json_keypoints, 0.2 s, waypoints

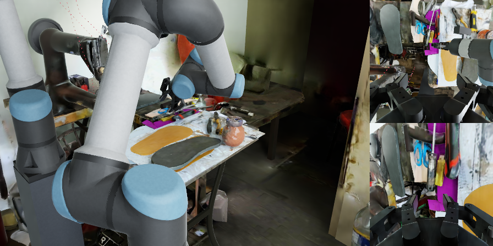R 497 272 99, -3 64 -77, 4 -77 -64, 46. L 451 297 438, 0 0 -100, 10 -99 0, 85. Camera -329 -755 596, 61 68 -40, 74 -67 0
{"right": {"points": [500.5, 194.9, 190.7, 495.8, 297.0, 119.8, 498.5, 246.9, 77.7]}, "left": {"points": [450.7, 296.8, 558.4, 456.0, 244.7, 438.3, 445.4, 349.1, 438.4]}}

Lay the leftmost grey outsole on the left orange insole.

{"right": {"points": [465.8, 292.4, 164.0, 466.1, 398.6, 99.2, 466.8, 350.7, 54.1]}, "left": {"points": [450.7, 297.0, 558.5, 455.9, 244.8, 438.5, 445.3, 349.2, 438.6]}}
